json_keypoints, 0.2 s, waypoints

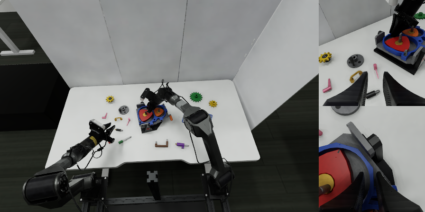R 449 30 71, 20 46 -86, 91 -42 -1, 15. L 271 223 157, 78 -44 -44, -53 -84 -12, 20. Camera -154 -43 970, 56 1 -83, -2 -100 -2
{"right": {"points": [424.7, -25.3, 174.5, 432.9, 37.4, 71.1, 464.5, 22.9, 70.7]}, "left": {"points": [177.2, 275.9, 209.6, 260.7, 206.2, 155.0, 282.2, 239.9, 159.7]}}

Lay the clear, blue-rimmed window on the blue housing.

{"right": {"points": [410.8, -46.2, 204.5, 424.1, 12.6, 99.4, 453.5, -3.9, 99.3]}, "left": {"points": [177.4, 275.9, 209.4, 260.8, 206.2, 154.7, 282.4, 240.0, 159.5]}}
